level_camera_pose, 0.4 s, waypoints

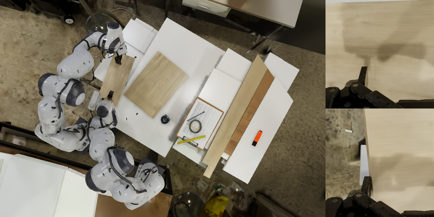R -410 1253 153, -19 92 35, 40 -25 88, 88. L -313 1245 462, -8 97 -23, 32 25 91, 88. Camera 1309, 0 100 6, 100 0 0
R398813288481592535540475588088 L422811365492597477532525591088

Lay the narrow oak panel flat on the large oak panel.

R414810286474591533523473593088 L422810360496596473514528595088
